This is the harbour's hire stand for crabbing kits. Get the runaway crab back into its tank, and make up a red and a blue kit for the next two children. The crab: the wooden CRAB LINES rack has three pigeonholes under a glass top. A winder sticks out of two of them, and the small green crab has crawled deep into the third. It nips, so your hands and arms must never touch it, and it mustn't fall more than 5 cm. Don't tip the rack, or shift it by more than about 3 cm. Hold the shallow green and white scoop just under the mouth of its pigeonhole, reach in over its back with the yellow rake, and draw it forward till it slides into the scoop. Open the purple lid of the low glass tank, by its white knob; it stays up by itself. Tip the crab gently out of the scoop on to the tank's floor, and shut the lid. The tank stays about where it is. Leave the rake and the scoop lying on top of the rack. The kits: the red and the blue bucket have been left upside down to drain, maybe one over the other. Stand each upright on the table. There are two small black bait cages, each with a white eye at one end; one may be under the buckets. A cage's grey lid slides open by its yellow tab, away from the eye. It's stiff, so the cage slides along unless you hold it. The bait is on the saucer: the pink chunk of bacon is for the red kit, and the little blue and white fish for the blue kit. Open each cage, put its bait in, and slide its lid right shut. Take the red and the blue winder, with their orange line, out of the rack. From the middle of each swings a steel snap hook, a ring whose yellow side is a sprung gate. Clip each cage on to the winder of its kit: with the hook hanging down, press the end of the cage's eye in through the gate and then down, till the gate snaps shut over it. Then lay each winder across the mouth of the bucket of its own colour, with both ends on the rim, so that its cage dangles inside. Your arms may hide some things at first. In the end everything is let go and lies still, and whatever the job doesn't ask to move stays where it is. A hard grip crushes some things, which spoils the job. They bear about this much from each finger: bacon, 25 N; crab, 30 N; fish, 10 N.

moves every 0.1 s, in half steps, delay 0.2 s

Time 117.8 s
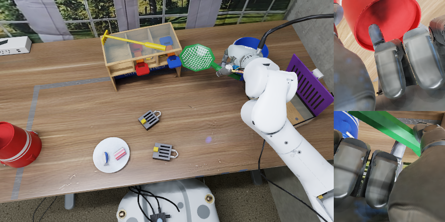C561 R547642363486598512450504413015e596624256 L366651294483598498490500600034e390599189

R539514456503514500490
R550520447502518499490e522508451
R526514466500510500490
R526518469501510502490
R541522465503514500490
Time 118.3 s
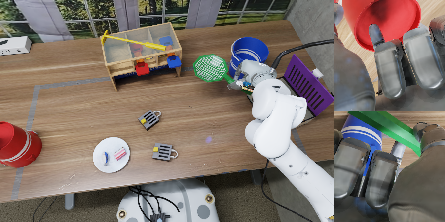C561 R555647354488598514442504419015e600626247 L366651294483598498490500600034e390599189

R549532453500516500490
R532520469500510500490e481528444
R532520472503510500490e469534435
R544530465501514502490
R555540456500518500490
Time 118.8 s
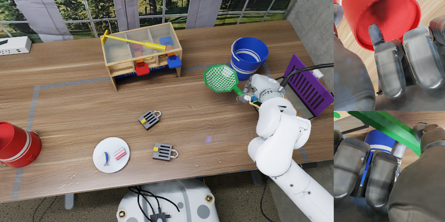C561 R563652346489598517434506425015e600629235 L366651294483598498490500600034e390599189

R536522471500512500490e475520443
R532524469500512500490e466522438
R544528465503514500490
R551534459503516500490
R536524468500512500490e473508447
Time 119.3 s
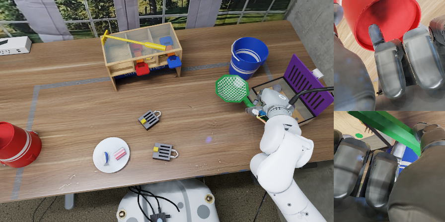C561 R574660338492598519425507434015e594634221 L366651294483598498490500600034e390599189

R528518475500510500490e465512454
R527518479500508500490
R529518479500508500490
R523512484502508499490
R520508487503508500490e475504472
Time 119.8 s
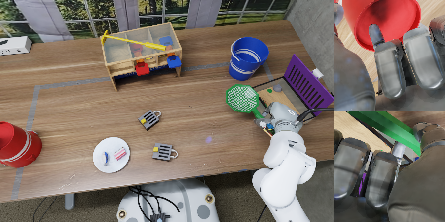C561 R581666332494598519420507440015e589635210 L366651294483598498490500600034e390599189

R514506489e472506474
R514506489
R517502492502504499490
R514502492502506499490
R512504493
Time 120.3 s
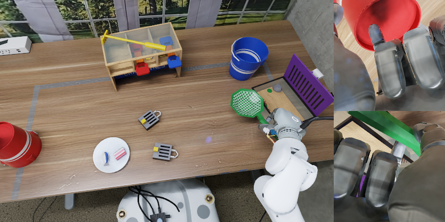C561 R584668329495598520418507443015e586635205 L366651294483598498490500600034e390599189

R506504495
R505500496e487502493
R503496500e486504496
R504496502
R504494502
